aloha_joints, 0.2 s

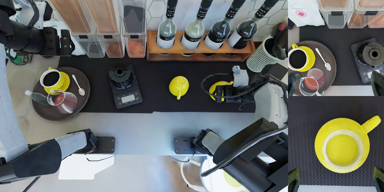R joints -40 73 44 -48 -14 -38, 212 -352 77, 32 4 -95, 1 -100 -4, 98. L joints 12 77 99 -83 6 11, 281 273 312, 49 1 -87, 0 -100 -1, 98. Camera -10 -4 693, 33 1 -95, 1 -100 -1
[0.210, 1.352, 1.726, -1.447, 0.098, 0.190, 1.00, -0.694, 1.282, 0.776, -0.836, -0.243, -0.665, 1.00]

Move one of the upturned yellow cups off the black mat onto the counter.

[0.210, 1.352, 1.726, -1.447, 0.098, 0.190, 1.00, -0.650, 1.360, 0.712, -0.633, -0.223, -0.614, 1.00]
